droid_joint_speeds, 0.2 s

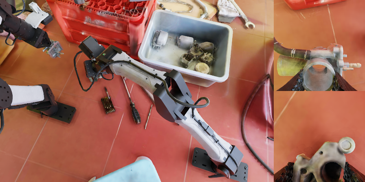R joints 69 153 139 -44 0 33, 221 246 41, 18 49 -85, 62 -73 -29, 58. L joints 30 65 59 -68 14 40, 214 424 174, 35 -9 -93, -22 -98 1, 33. Camera -113 -59 728, 39 12 -91, 31 -95 1

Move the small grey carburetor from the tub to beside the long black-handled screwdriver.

[0.00, -0.06, -0.01, -0.04, 0.01, 0.03, 0.13, 0.00, 0.00, 0.00, 0.00, 0.00, 0.00, 1.00]
